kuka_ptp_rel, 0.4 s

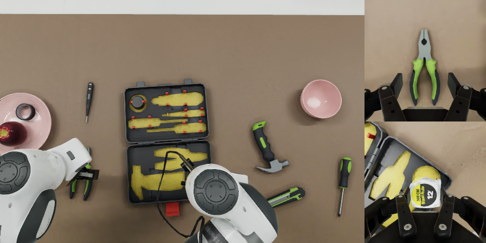R joints 19 2 22 -127 -1 127 94, 398 -59 86, 0 -2 -100, -78 -62 1, 53. L joints -7 -10 -14 -144 -3 135 -5, 430 284 53, 0 0 -100, -16 -99 0, 72. Camera 439 7 869, 16 -2 -99, -1 -100 2

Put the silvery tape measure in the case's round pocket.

R: PTP_REL {A1 -0.03, A2 1.79, A3 -0.07, A4 -0.96, A5 -1.06, A6 2.62, A7 0.52}
R: GRIP(13.3)
L: GRIP(71.6)
